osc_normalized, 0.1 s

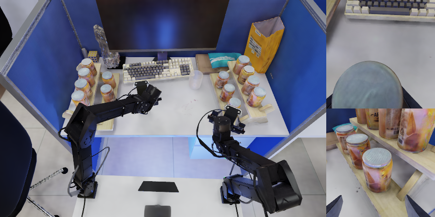R 330 -320 136, 85 -42 -32, -45 -89 -2, 79. L 430 97 108, 72 17 -67, 23 -97 0, 63. Camera -181 -23 925, 56 2 -83, 4 -100 1

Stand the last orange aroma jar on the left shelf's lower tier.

[0.000, 0.005, 0.001, 0.000, -0.005, 0.002, -0.81, -0.049, 0.159, 0.030, 0.007, 0.000, 0.136, 0.50]
